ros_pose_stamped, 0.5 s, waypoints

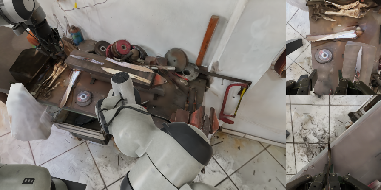R 444 105 13, 2 -5 -100, 72 69 -2, 6. L 566 478 302, -1 -13 -99, 100 -5 0, 44. Camera 0 -55 957, 53 11 -84, 20 -98 0
right_pose: {position: {x: 0.4439, y: 0.1051, z: 0.0133}, orientation: {x: 0.393, y: 0.919, z: -0.017, w: 0.019}}
right_gripper: {position: 0.0060}
left_pose: {position: {x: 0.5658, y: 0.4782, z: 0.3019}, orientation: {x: 0.725, y: 0.686, z: -0.049, w: 0.045}}
left_gripper: {position: 0.0435}

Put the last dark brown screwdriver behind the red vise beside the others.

right_pose: {position: {x: 0.4239, y: 0.0714, z: 0.0439}, orientation: {x: 0.388, y: 0.921, z: -0.013, w: 0.025}}
right_gripper: {position: 0.0000}
left_pose: {position: {x: 0.5665, y: 0.4786, z: 0.3017}, orientation: {x: 0.723, y: 0.687, z: -0.051, w: 0.045}}
left_gripper: {position: 0.0439}
